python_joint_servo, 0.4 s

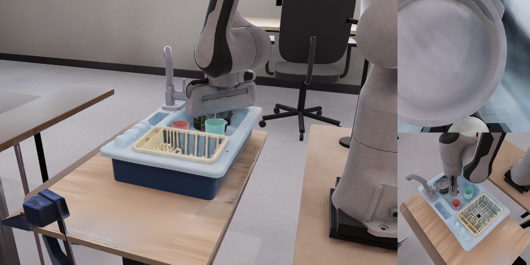R joints -24 17 -6 -151 8 168 49, 357 -218 28, 0 0 -100, -66 -75 0, 30. Camera 132 657 384, 29 -87 -39, -95 -31 0
arm.servo_j([-0.411, 0.297, -0.106, -2.639, 0.144, 2.931, 0.859])
arm.gripper.move(0.030)

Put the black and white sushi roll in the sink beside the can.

arm.servo_j([-0.412, 0.297, -0.107, -2.639, 0.146, 2.931, 0.861])
arm.gripper.move(0.047)
